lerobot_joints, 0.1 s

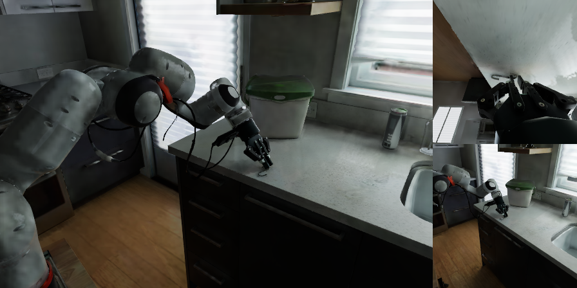R joints 3 49 8 -70 -50 109 110, 761 -46 15, 8 -65 -76, 99 15 -3, 18. Camera 25 -597 544, 60 67 -44, 74 -68 -2
{"j1.pos": 3.2, "j2.pos": 48.8, "j3.pos": 7.6, "j4.pos": -69.9, "j5.pos": -50.2, "j6.pos": 108.8, "j7.pos": 110.3, "grip.pos": 20}

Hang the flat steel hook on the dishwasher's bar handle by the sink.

{"j1.pos": 2.9, "j2.pos": 49.2, "j3.pos": 7.5, "j4.pos": -70.4, "j5.pos": -50.2, "j6.pos": 111.0, "j7.pos": 111.0, "grip.pos": 20}
